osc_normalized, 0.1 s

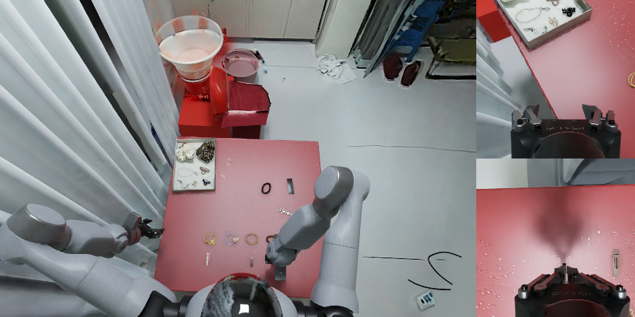R 208 -132 34, 1 1 -100, 3 100 1, 6. L 329 382 111, 40 -22 -89, -48 -88 0, 71. Camera 33 3 1357, 46 3 -89, 5 -100 -1

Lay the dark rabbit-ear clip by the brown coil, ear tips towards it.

[0.012, 0.000, -0.044, 0.000, 0.000, -0.026, 1.00, 0.000, 0.000, 0.000, 0.000, 0.000, 0.000, -0.39]
